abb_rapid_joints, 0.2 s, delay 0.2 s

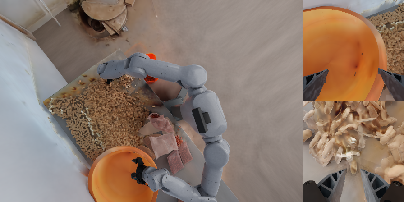R joints 3 -58 -83 -46 6 -41 13, 476 -451 16, 7 -5 -100, 59 81 0, 22. L joints 31 -28 -44 -121 -145 48 82, 461 200 307, 58 -6 -81, -12 -99 -1, 83. Camera 248 -114 1255, -1 -4 -100, -95 30 0
T_ROB_R: MoveAbsJ [3.0,-58.2,-83.0,-46.3,6.3,-40.9,13.1], vmax, fine, tool0;
T_ROB_R: g_MoveTo 22.4;
T_ROB_L: MoveAbsJ [30.9,-28.4,-43.7,-121.1,-144.7,48.1,82.2], vmax, fine, tool0;
T_ROB_L: g_MoveTo 82.6;

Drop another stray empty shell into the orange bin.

T_ROB_R: MoveAbsJ [2.8,-58.2,-83.0,-46.6,6.1,-40.2,12.7], vmax, fine, tool0;
T_ROB_R: g_MoveTo 0.0;
